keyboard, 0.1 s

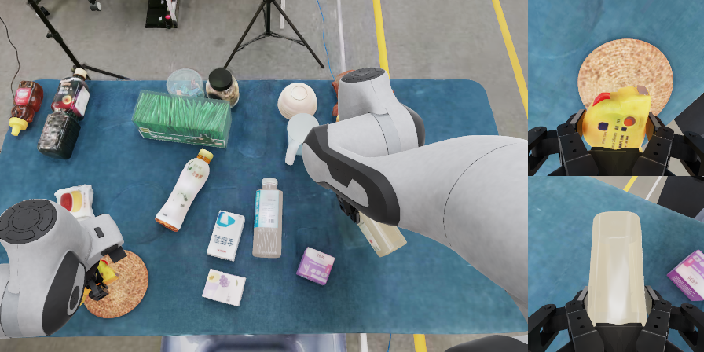R 237 725 208, 23 87 -44, -88 0 -47, 59. L -363 755 72, -16 98 -12, 58 0 -81, 64. Camera 846, 0 93 37, 100 -1 0

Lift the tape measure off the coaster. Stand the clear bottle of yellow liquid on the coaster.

R> x39 L> d1 x40
